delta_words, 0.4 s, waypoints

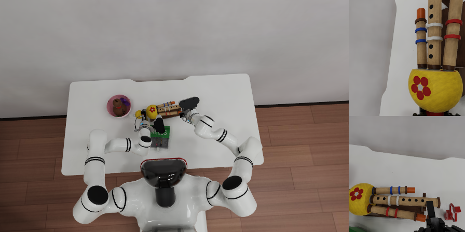R 58 1140 383, -20 86 47, 94 4 33, 13. L -175 1211 393, -12 71 70, 15 71 -69, 30. Camera 1300, 0 95 30, 100 0 0

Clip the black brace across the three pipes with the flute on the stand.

R left 85 up 5 away 33 cw 7 tipright 1 close 13 L right 0 close 30
